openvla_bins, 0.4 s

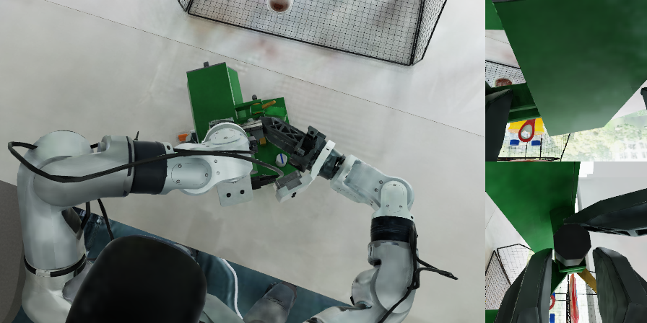R 37 -58 732, -84 -52 15, -1 -27 -96, 27. L -32 -48 725, -10 -25 96, -98 18 -5, 80. Camera 889, -1 -28 -96

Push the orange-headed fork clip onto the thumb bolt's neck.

133 131 128 128 128 128 77 128 129 127 128 127 129 252
